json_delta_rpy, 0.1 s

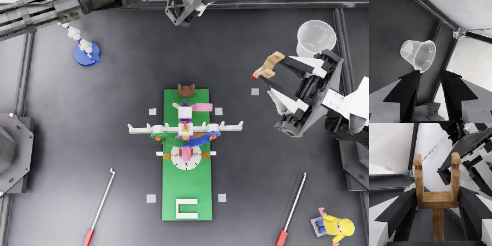R 90 -148 288, 48 86 19, 84 -51 19, 37. L 276 -78 254, 40 -66 -63, 37 -52 77, 21. Camera -156 -7 800, 29 1 -96, -1 -100 -1

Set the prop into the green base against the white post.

{"right": {"position": {"x": 0.3, "y": 0.2, "z": -0.3}, "rotation": {"roll": 0.0, "pitch": 0.1, "yaw": -0.1}, "grip": 0.00}, "left": {"position": {"x": -11.8, "y": -3.5, "z": 0.6}, "rotation": {"roll": 0.0, "pitch": 3.9, "yaw": 0.8}, "grip": 0.36}}
